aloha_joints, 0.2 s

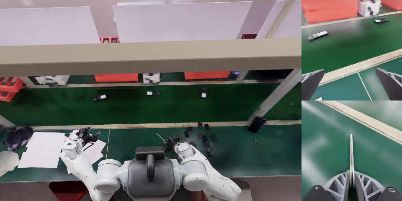R joints -110 -43 67 -120 26 31 4, 321 -112 9, 54 48 -69, 66 -75 0, 6. L joints 100 -74 -141 -114 17 38 -83, 359 405 174, 77 -32 -56, -37 -93 1, 80. Camera -172 -14 1354, 55 1 -84, -2 -100 -2
[1.751, -1.285, -2.459, -1.982, 0.302, 0.660, -1.450, 1.00, -1.925, -0.746, 1.172, -2.096, 0.454, 0.539, 0.064, 0.08]

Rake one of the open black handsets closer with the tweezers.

[1.751, -1.285, -2.459, -1.982, 0.302, 0.660, -1.450, 1.00, -1.928, -0.744, 1.174, -2.101, 0.451, 0.541, 0.064, 0.00]
